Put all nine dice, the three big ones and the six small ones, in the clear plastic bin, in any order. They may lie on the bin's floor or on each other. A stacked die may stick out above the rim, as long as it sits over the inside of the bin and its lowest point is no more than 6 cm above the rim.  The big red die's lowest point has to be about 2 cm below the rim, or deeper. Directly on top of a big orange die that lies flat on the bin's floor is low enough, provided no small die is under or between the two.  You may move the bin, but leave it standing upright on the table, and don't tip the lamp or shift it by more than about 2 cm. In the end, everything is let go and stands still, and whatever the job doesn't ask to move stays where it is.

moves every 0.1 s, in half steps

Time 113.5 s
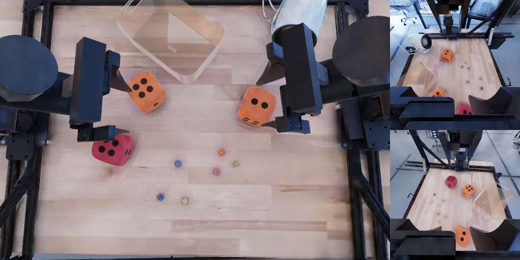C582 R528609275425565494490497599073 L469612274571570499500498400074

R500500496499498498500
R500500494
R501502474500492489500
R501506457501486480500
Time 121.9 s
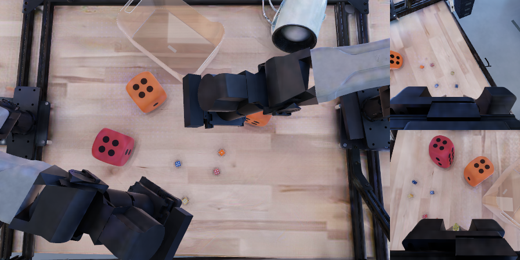C582 R512648276451587497493500600014 L478639229541589481458500409044

R490446570501528502500 L485580499506504511500
R492458574503530501500 L487580499506504511500
R495472577503532497500 L485582499506504511500
R490474587502536495500 L485586499504504509500
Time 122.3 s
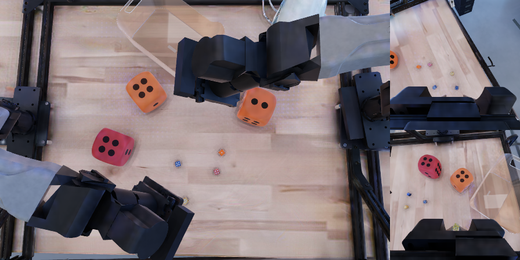C582 R507639288447585503507500600014 L479646229541589481458500409044

R492482576502530495500 L484580502506504511500
R493494578502532495500 L482580503506504511500
R496504579502532493500 L485580499504504509500
R487506589500536494500 L484586502504504509500
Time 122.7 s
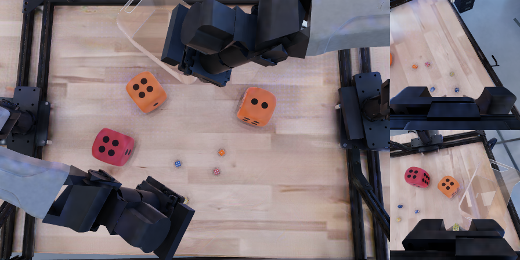C582 R503637299447584510520500598014 L479652229542589481458500409044

R492506576500532494500 L480578503506504511500
R491504578500532496500 L480576503506504511500
R491504576500534496500 L482572503506504511500
R482506588501538497500 L480576503506504511500
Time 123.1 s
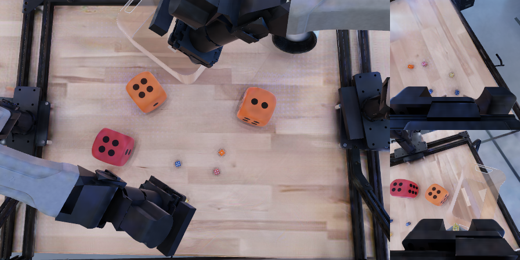C582 R499637309448584516531501595014 L479656229542589481458500409044

R493508571502532495500 L476570505506504511500
R496518574502532495500 L472566506507504512500
R496528574502532495500 L474560505506504511500
R487536584500536496500 L478560504506504511500
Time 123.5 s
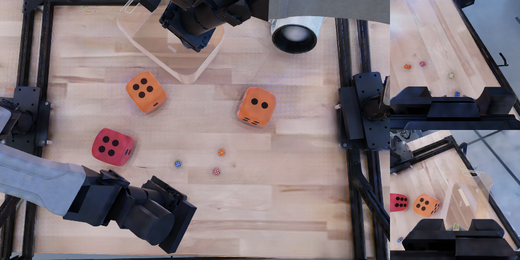C582 R494639320450583524545501589014 L480660228542589480458500409044

R494532573500532496500 L474560505507504512500
R495542570501530497500 L471558509507504512500
R496550563501528497500 L469554509507504512500
R484560566503528501500 L469552509507504512500
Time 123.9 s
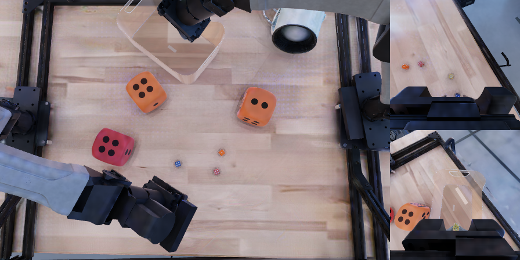C582 R493646329455584529555500584014 L480662228542589480458500409044

R483548558503524503500 L471548509507504512500
R485556551506522504500 L471546509507504512500
R488554541506518504500 L469548509507504512500
R486558537505516507500 L469548509508504514500
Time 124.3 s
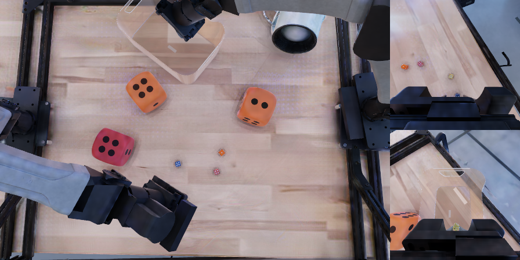C582 R490654334456584533560500580014 L480664229541589481458500409044

R495558532503514503500 L471542509507504512500
R505562526502512499500 L480526503504502509500
R510558522501510497500 L489508500
R512554519502510499500
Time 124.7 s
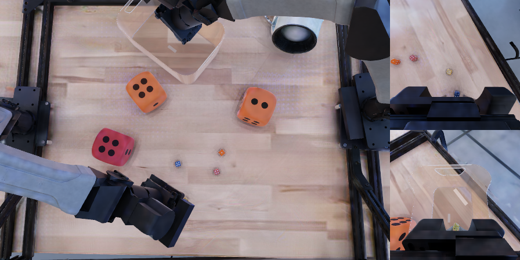C582 R489661335456583533561500579014 L477668229537591482457500410044

R512548519502510499500
R512546519502510499500
R512542519501510497500
R512538519501510497500
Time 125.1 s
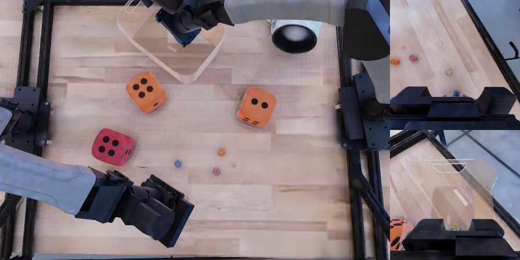C582 R489664335455583534561501579014 L477668229537591482457500410044

R515538518501510497500
R515540518501510497500
R517538517500510496500
R517532517500508496500
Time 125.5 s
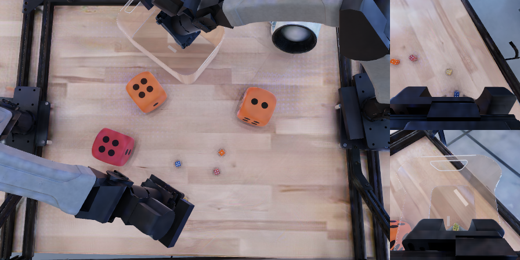C582 R488667335455583534561501579014 L477668229537591482457500410044

R517528517500508496500
R517522517502508495500
R517522517500508496500
R519522516502508495500 L502496499
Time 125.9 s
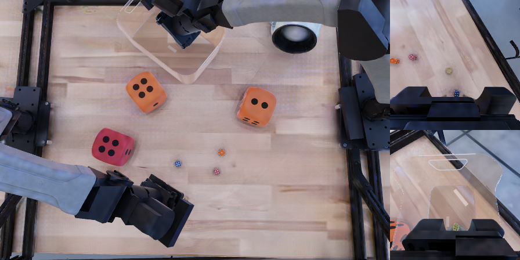C582 R489668336455583534562501579014 L476669229536592482457500410044

R518522514500508496500 L504496499
R514518510500506496500 L504496499
R505508502 L504496499
hold
